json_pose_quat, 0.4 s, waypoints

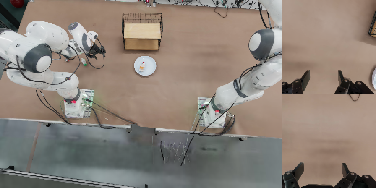R 574 -510 410, -5 -4 -100, 6 -100 4, 83. L 317 369 110, 1 -23 -97, 33 -92 22, 62. Camera -315 13 1209, 30 2 -95, 6 -100 0
{"right": {"position": [0.574, -0.510, 0.410], "rotation": [0.021, 0.999, 0.029, -0.028], "gripper": 0.083}, "left": {"position": [0.317, 0.369, 0.110], "rotation": [0.114, 0.980, 0.165, -0.014], "gripper": 0.062}}

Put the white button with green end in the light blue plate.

{"left": {"position": [0.313, 0.506, 0.111], "rotation": [0.011, 0.959, 0.283, -0.019]}}
